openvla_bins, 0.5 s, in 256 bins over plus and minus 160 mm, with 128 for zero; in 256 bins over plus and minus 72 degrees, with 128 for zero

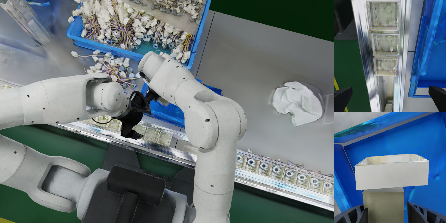R -28 -67 1019, -1 26 97, 62 -75 21, 32. L -75 44 858, 38 34 86, 30 -92 24, 79. Camera 1114, 1 -25 -97

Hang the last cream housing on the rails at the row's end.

128 128 128 128 128 128 58 128 128 128 128 128 128 255
